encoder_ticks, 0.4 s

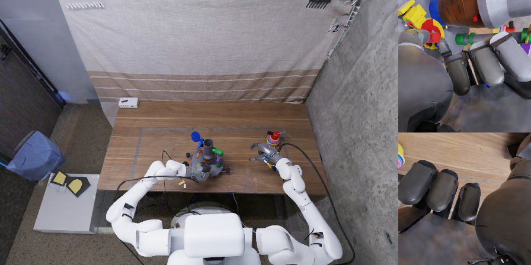R joints -77 -56 19 -130 -10 -20 37, 491 -256 210, 8 45 -89, -96 28 6, 60, tips -56 -130 234, -56 -199 235, -22 -142 136, 2 -144 130, 17 -149 127. L joints 33 50 30 -129 104 -62 9, 443 35 130, 76 -2 -64, -2 -100 1, 11, tips -68 159 211, -66 178 213, -40 150 120, -16 154 117, 1 158 112. Camera -108 40 1402, 54 1 -84, -1 -100 -2
1175,1413,2260,570,1934,1818,2470,60,-56,-130,234,-56,-199,235,-22,-142,136,2,-144,130,17,-149,127,2423,2612,2386,585,3230,1340,2153,11,-68,159,211,-66,178,213,-40,150,120,-16,154,117,1,158,112

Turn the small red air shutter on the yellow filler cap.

1175,1413,2260,570,1934,1818,2470,62,-56,-130,234,-56,-199,235,-22,-142,136,2,-144,130,17,-149,127,2507,2554,2358,528,3077,1398,1804,0,-68,159,211,-66,178,213,-40,150,120,-16,154,117,1,158,112
